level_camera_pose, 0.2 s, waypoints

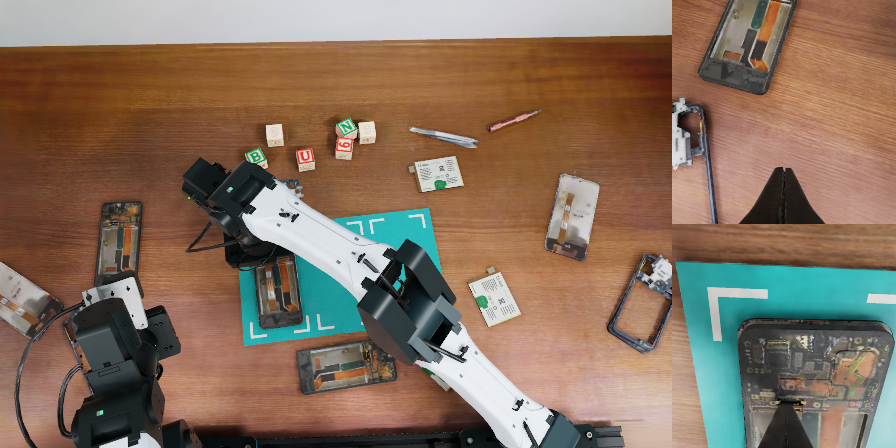R -104 873 271, 1 100 -1, 99 -1 15, 0. L -276 818 160, -23 76 61, 94 1 35, 0. Camera 907, 1 94 35, 100 -1 0
R474718318501600499599499515000 L431705290477576561594501535000

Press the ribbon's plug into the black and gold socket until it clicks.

R474719317501600498599499515000 L431705290476577560594502535000
